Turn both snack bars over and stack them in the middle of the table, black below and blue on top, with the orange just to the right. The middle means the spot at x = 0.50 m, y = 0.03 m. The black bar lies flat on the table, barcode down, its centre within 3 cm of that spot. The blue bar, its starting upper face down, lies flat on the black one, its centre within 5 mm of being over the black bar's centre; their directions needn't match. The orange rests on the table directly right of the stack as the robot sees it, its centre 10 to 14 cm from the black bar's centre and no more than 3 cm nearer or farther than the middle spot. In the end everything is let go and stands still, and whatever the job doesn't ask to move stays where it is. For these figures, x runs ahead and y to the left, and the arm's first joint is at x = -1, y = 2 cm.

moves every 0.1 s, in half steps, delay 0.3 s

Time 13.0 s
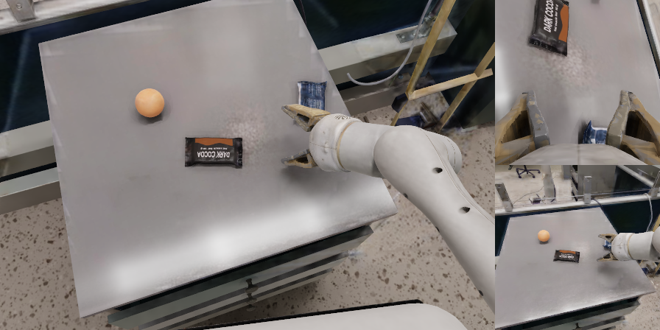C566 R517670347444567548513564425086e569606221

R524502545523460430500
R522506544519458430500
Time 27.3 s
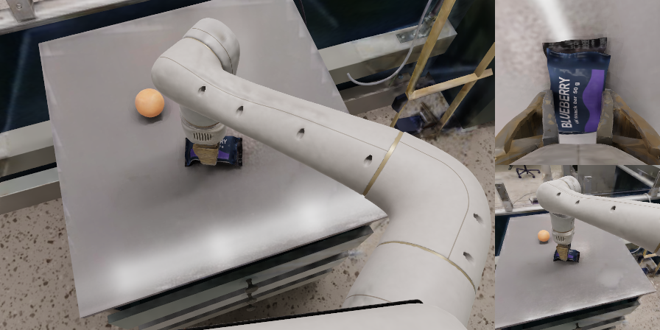C566 R481683341499600502509498600052e544607270

R502502500500500500491
R500502500500500500495
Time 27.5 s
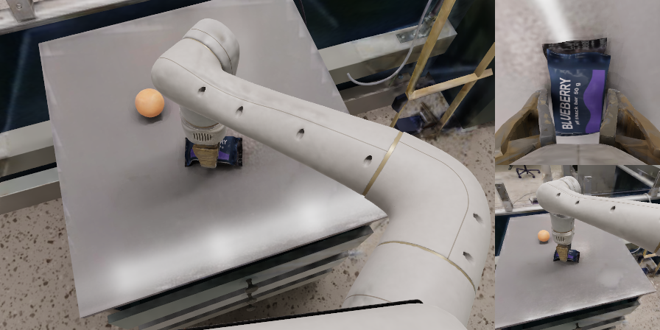C566 R481683341500600502510498600063e544607270

hold
hold
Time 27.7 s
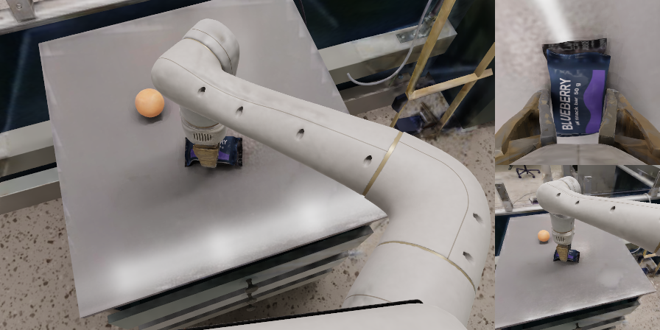C566 R481683341500600502510498600055e544607270

hold
R500500500500500500508
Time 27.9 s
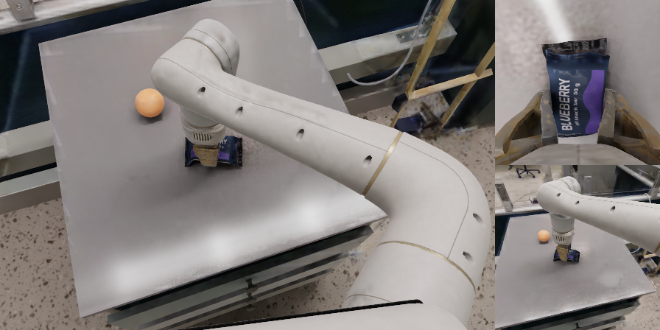C566 R481683341500600502510498600055e544607270

R500498500500500500508
R500488500500500500519
R500478500500500500514e493490491
R500462500500500500508e491488489
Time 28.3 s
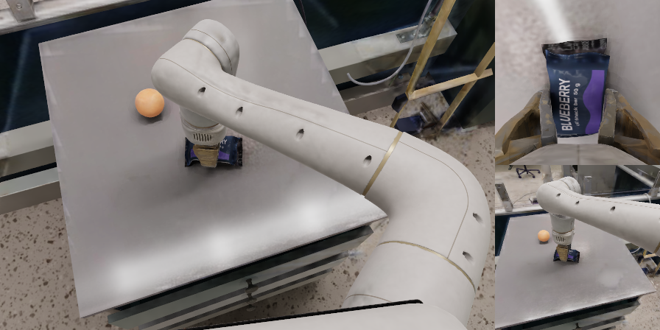C566 R481683341500600502510498600061e544607270

R498448500
R498440500
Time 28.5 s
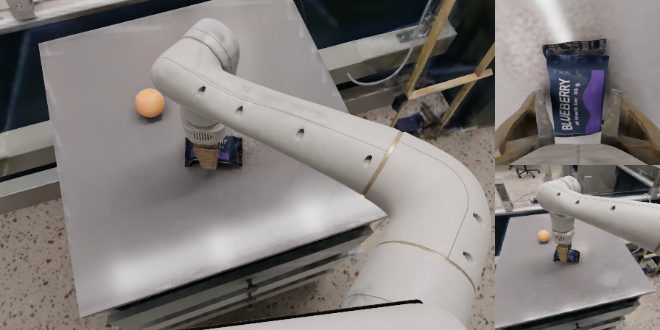C566 R482682341500600502510498600075e544606269

R498438500
R500446500
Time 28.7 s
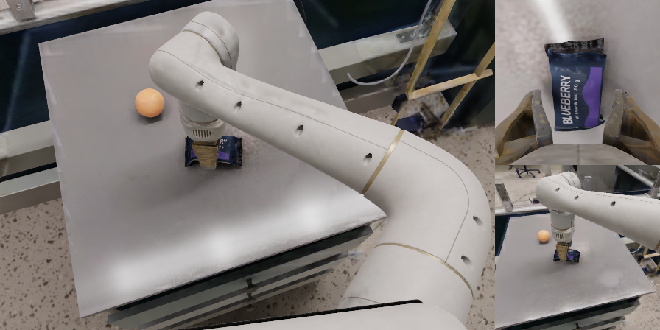C566 R482677341500600502510498600076e543605269

R498456502
R500476500
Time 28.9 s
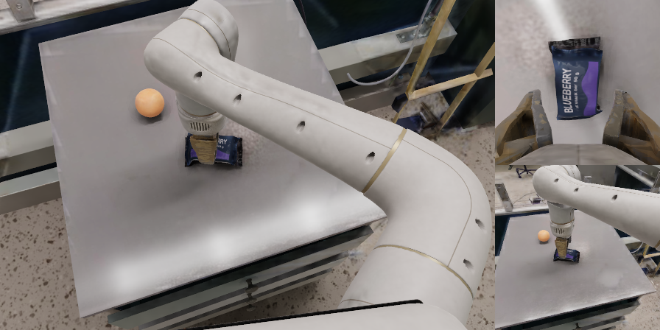C566 R482671341501600502510498600076e543605268

R498490500
R500496500
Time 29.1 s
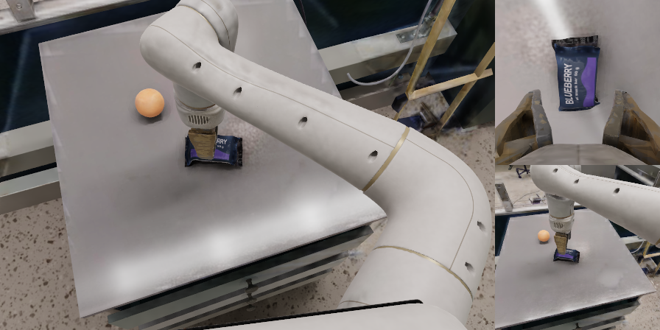C566 R482667341500600502510498600076e542605268

hold
hold
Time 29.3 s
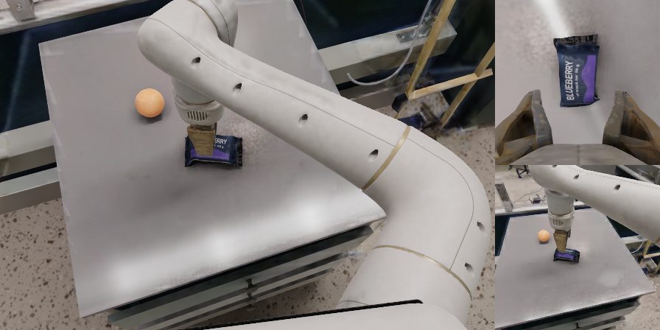C566 R481666341500600502510498600076e542605268

hold
R474496518503504508507
R450496537506510517508
R422500560509518529515
R404502575512524539512
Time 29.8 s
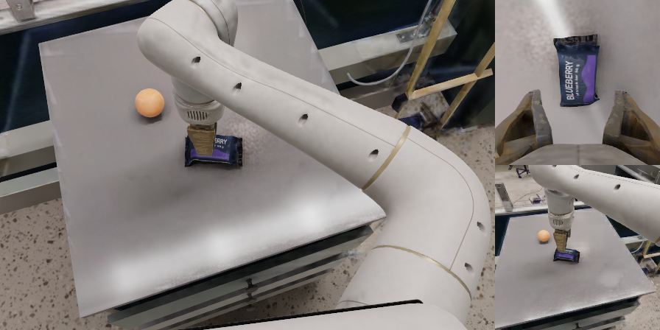C566 R481666342499600503510498599077e542605269

R399504580510526543507
R402506579508526543500
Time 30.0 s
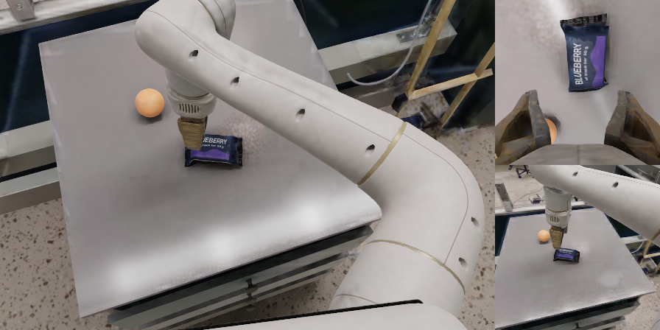C566 R472665348488599507517495598088e540606271

R421512562505520535500
R441516544501514526500
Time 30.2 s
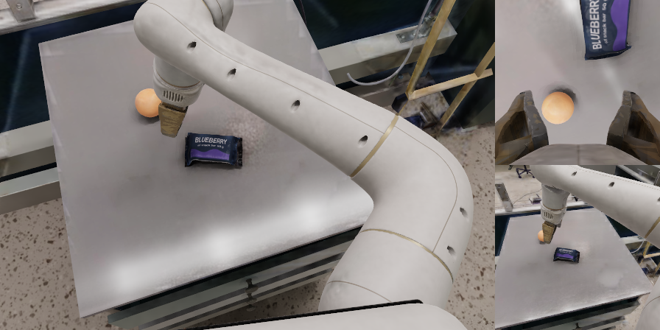C566 R461664357473595514527494596094e539607274

R472512523501508514500
R491508507
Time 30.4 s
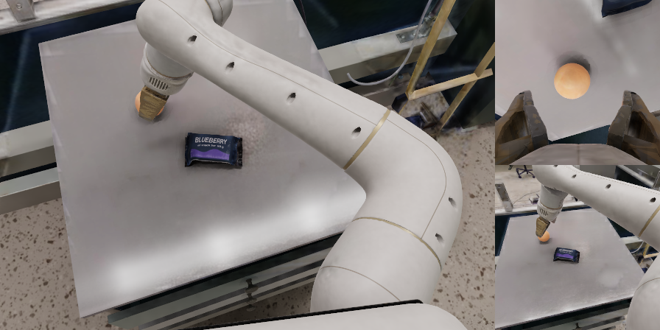C566 R452665364461590518535496593094e537609277

hold
hold
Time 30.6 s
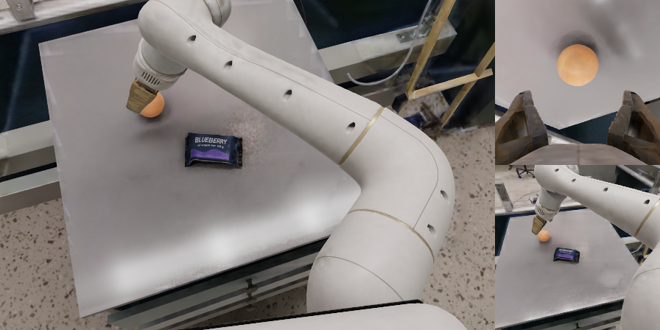C566 R449665366457588520538498592094e537609278

hold
R496532502
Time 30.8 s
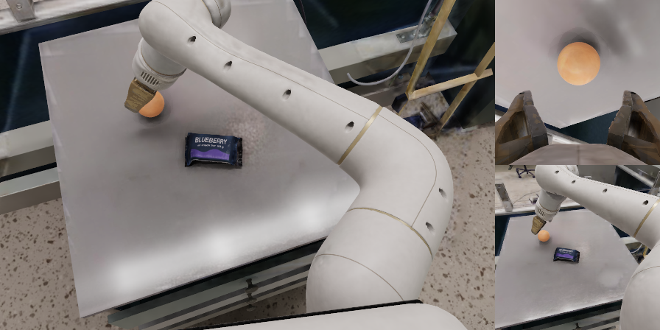C566 R448666367457588520539498592094e537610279

R492562503
R494574499
R498568500
R500546500
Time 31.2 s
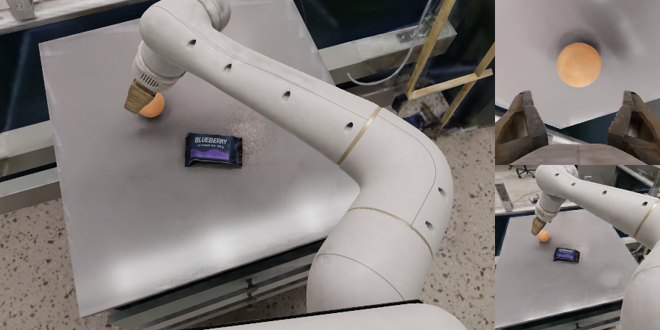C566 R447671367456588520539498592094e537610279

R502530500
R500512500500500500494
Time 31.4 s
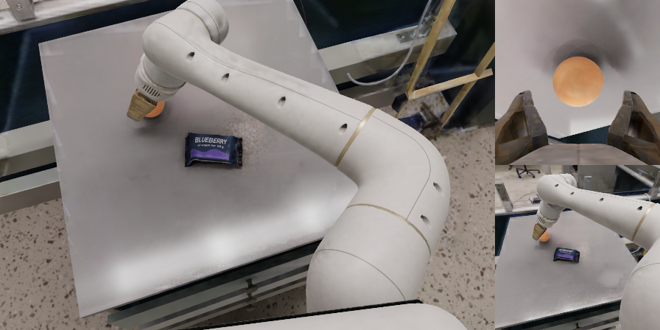C566 R447676367456588520539498592094e537611280

R502506500500500498494
R500502500500500500488
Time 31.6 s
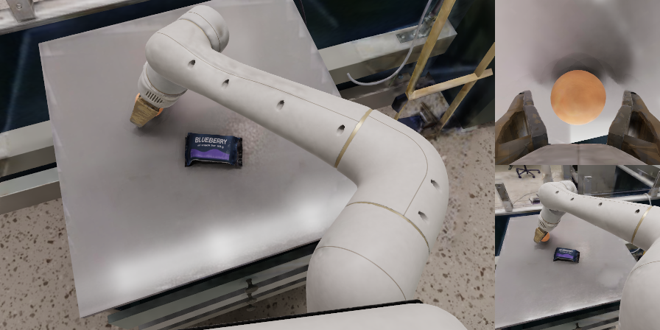C566 R447681367456588520539498592094e537611281

R500500500500500500488
R498500500500500500488
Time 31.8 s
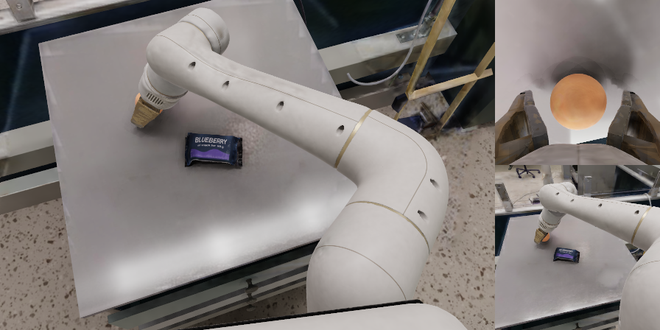C566 R447681367457588520539498592089e537612281

R500502498500500500488
R500502500500500500488
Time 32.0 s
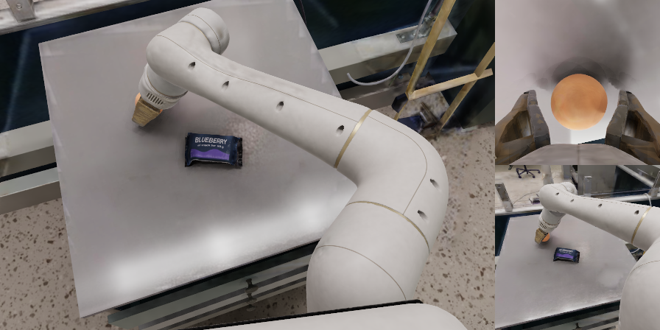C566 R447681367457588520539498592080e537612281

R500500500500500500488
R500498500500500500488
